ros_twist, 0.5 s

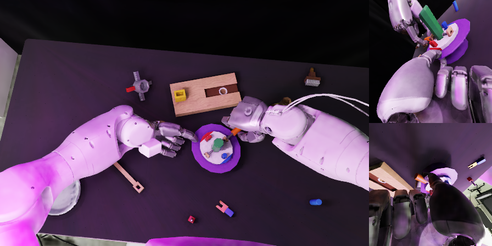R 465 -74 68, -2 2 -100, -70 -71 0, 13, tips -43 -85 195, -41 -106 196, -24 -78 97, -4 -79 90, 16 -86 80. L 432 34 50, -15 -99 -3, -5 4 -100, 1, tips -37 94 188, -38 103 188, -24 82 99, -5 83 92, 16 87 82. Camera 238 50 953, 26 3 -97, 11 -99 0

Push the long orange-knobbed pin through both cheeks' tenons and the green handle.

right_twist: {linear: {x: -0.011, y: 0.011, z: -0.001}, angular: {x: 0.00, y: 0.00, z: 0.00}}
right_gripper: {position: 0.000}
right_thumb: {thumb_x: 0.000, thumb_y: 0.000, thumb_z: 0.000}
right_index: {index_x: 0.000, index_y: 0.000, index_z: 0.000}
right_middle: {middle_x: 0.000, middle_y: 0.000, middle_z: 0.000}
right_ring: {ring_x: 0.000, ring_y: 0.000, ring_z: 0.000}
right_little: {little_x: 0.000, little_y: 0.000, little_z: 0.000}
left_twist: {linear: {x: 0.000, y: -0.001, z: 0.000}, angular: {x: 0.00, y: 0.00, z: 0.00}}
left_gripper: {position: 0.000}
left_thumb: {thumb_x: 0.000, thumb_y: 0.000, thumb_z: 0.000}
left_index: {index_x: 0.000, index_y: 0.000, index_z: 0.000}
left_middle: {middle_x: 0.000, middle_y: 0.000, middle_z: 0.000}
left_ring: {ring_x: 0.000, ring_y: 0.000, ring_z: 0.000}
left_little: {little_x: 0.000, little_y: 0.000, little_z: 0.000}
